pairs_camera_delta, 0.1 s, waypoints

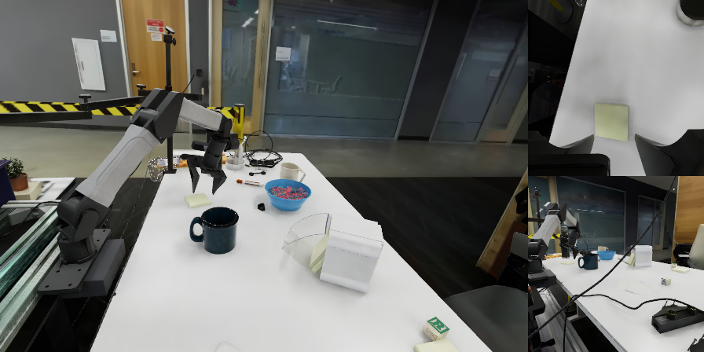R -218 53 932, -44 79 43, 79 10 61, 74. Camera 484, 9 -91 -40

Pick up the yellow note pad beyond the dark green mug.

position x=-9 y=+14 z=+15 rotation rx=-0.7 ry=+0.2 rz=+0.0
